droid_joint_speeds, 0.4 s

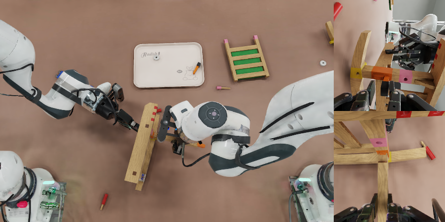R joints 63 13 7 -142 -7 172 3, 159 -6 84, 7 26 -96, 97 -24 1, 16. L joints 10 41 -33 -139 -70 114 76, 202 135 87, -54 -84 -8, -1 -9 100, 24. Camera -82 7 1034, 35 2 -94, -1 -100 -2

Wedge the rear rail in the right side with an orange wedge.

[0.00, 0.00, 0.00, 0.00, 0.00, 0.00, 0.00, 1.00, 0.01, 0.00, -0.01, 0.00, 0.00, 0.00, 0.00, 0.71]
